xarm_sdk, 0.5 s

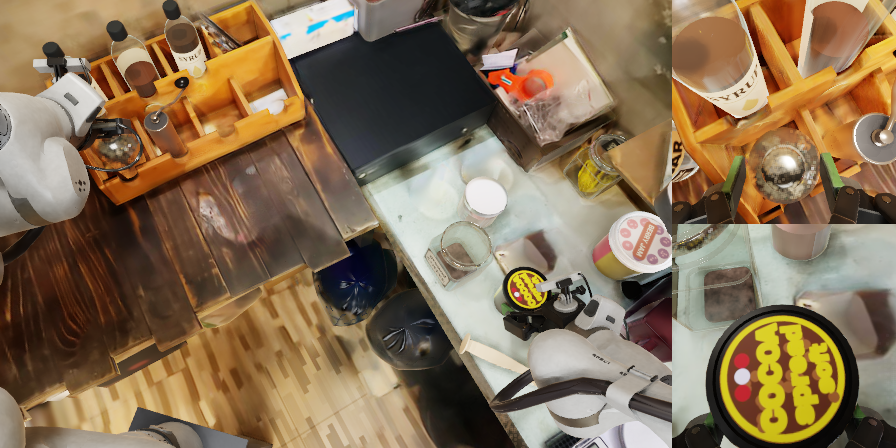R 489 -315 62, 53 39 -75, 59 -81 0, 90. L 534 563 286, 52 19 -83, 34 -94 0, 68. Camera 144 0 1051, 38 10 -92, 26 -97 0
right.set_servo_cartesian([488.6, -315.0, 61.8, 179.9, -41.0, 36.4])
right.set_gripper_position(844)
left.set_servo_cartesian([534.1, 563.1, 285.7, -179.8, -33.9, 19.8])
left.set_gripper_position(635)

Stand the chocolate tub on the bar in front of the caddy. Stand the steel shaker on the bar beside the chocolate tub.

right.set_servo_cartesian([487.9, -314.8, 61.2, 180.1, -40.8, 36.4])
right.set_gripper_position(436)
left.set_servo_cartesian([534.4, 563.9, 287.0, -179.8, -34.0, 19.9])
left.set_gripper_position(126)
